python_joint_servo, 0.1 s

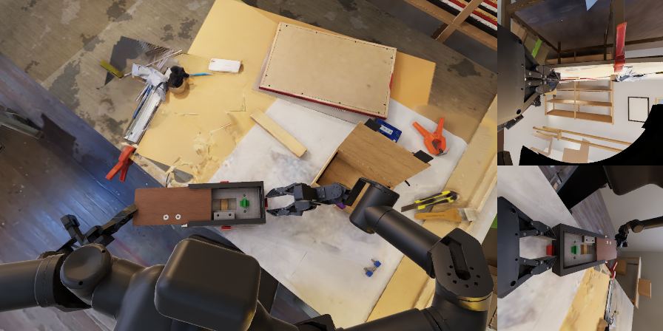R joints 65 -130 -33 -109 -55 -18 42, 320 -63 57, -30 70 -64, 92 40 0, 44. L joints 110 61 26 -119 125 -8 -73, 135 353 64, 90 -44 -1, 0 -1 100, 4. Camera 158 -38 957, 27 9 -96, 36 -93 1
right.servo_j([1.140, -2.270, -0.568, -1.901, -0.955, -0.310, 0.726])
right.gripper.move(0.044)
left.servo_j([1.914, 1.061, 0.450, -2.078, 2.179, -0.131, -1.273])
left.gripper.move(0.004)

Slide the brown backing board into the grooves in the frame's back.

left.servo_j([1.868, 1.076, 0.385, -2.163, 2.157, -0.208, -1.200])
left.gripper.move(0.000)
